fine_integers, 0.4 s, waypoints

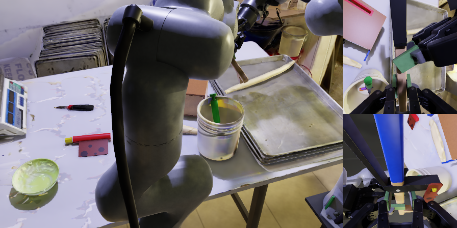R 547 -89 336, -45 76 -46, 30 -36 -88, 40. L 495 -92 322, 31 -36 -88, 2 -92 39, 20. Camera -482 407 966, 74 -22 -64, -29 -96 -1
54656,-8937,33570,-19693,-6222,2789,3976,49537,-9222,32213,27141,1117,4339,1951

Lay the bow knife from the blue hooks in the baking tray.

54075,-8808,33616,-19768,-6098,2448,3969,49514,-9251,32212,27149,1109,4346,17
